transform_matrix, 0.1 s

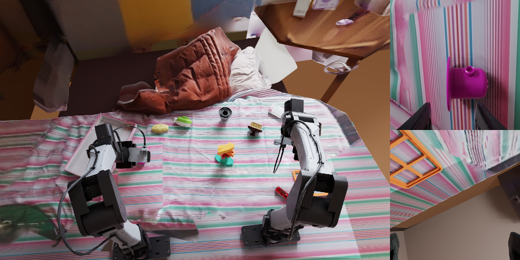R 246 -421 176, -6 -71 -71, 87 -38 31, 93. L 343 248 68, 35 -30 -89, -92 7 -38, 37. Camera -95 31 943, 52 -4 -85, -11 -99 -2
right matrix: 0.482 0.875 -0.057 0.246 0.601 -0.377 -0.705 -0.421 -0.638 0.305 -0.707 0.176; gripper: 0.093
left matrix: -0.180 -0.921 0.347 0.343 -0.952 0.074 -0.298 0.248 0.249 -0.383 -0.889 0.068; gripper: 0.037

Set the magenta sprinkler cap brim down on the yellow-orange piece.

right matrix: 0.481 0.875 -0.057 0.246 0.601 -0.376 -0.705 -0.421 -0.638 0.306 -0.707 0.176; gripper: 0.094
left matrix: -0.189 -0.922 0.338 0.347 -0.954 0.090 -0.288 0.244 0.235 -0.377 -0.896 0.062; gripper: 0.036
